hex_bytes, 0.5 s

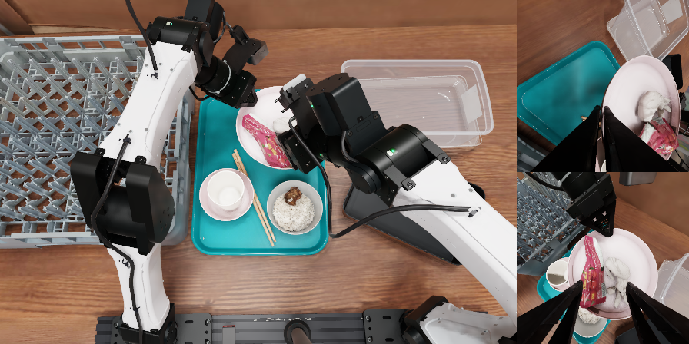R 46 565 273, -41 75 51, 78 1 62, 52. L -29 626 378, 53 84 8, 71 -39 -59, 5. Camera 788, -2 94 33, 100 2 0

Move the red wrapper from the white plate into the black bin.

8407BA8848347937BD69880B8037FD803808805FFF
